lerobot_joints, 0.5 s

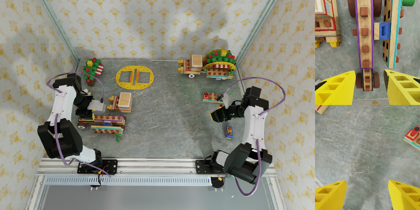R joints -25 68 59 -71 -37 -53, 231 -299 180, 36 50 -79, 58 -78 -22, 59. L joints 16 86 73 -81 11 105, 239 328 151, -2 -19 -98, -100 4 1, 41. Camera -165 3 954, 49 -1 -87, 0 -100 1
{"right_j1.pos": -24.6, "right_j2.pos": 68.5, "right_j3.pos": 59.3, "right_j4.pos": -71.2, "right_j5.pos": -36.9, "right_j6.pos": -53.3, "right_grip.pos": 63, "left_j1.pos": 16.2, "left_j2.pos": 86.0, "left_j3.pos": 73.0, "left_j4.pos": -80.6, "left_j5.pos": 10.6, "left_j6.pos": 105.1, "left_grip.pos": 44}

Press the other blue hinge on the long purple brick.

{"right_j1.pos": -34.5, "right_j2.pos": 62.1, "right_j3.pos": 50.7, "right_j4.pos": -67.4, "right_j5.pos": -22.2, "right_j6.pos": -43.1, "right_grip.pos": 62, "left_j1.pos": 16.0, "left_j2.pos": 87.2, "left_j3.pos": 71.9, "left_j4.pos": -78.7, "left_j5.pos": 13.3, "left_j6.pos": 105.9, "left_grip.pos": 43}
